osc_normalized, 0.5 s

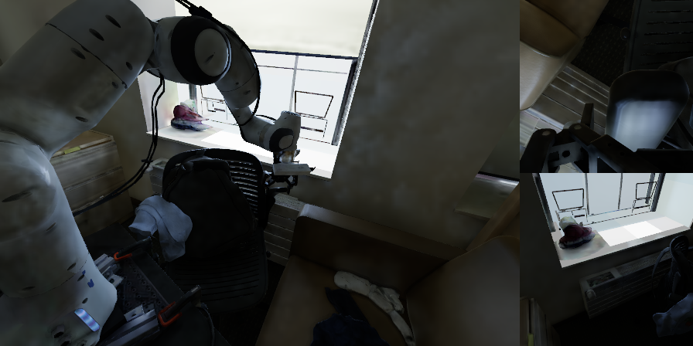R 682 -35 -15, -3 1 -100, -75 66 3, 88. Camera 26 -420 498, 70 52 -48, 63 -78 7

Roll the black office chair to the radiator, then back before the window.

[-0.001, 0.000, -0.057, 0.000, -0.003, 0.001, -0.80]
